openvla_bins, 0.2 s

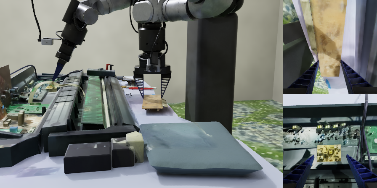R -352 -69 1347, -49 86 11, -14 -20 97, 89. L 37 6 1136, 1 98 19, -100 1 3, 62. Camera 259, 0 -98 -20

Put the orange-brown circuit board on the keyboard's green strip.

139 108 118 113 126 119 220 122 95 120 147 106 126 50
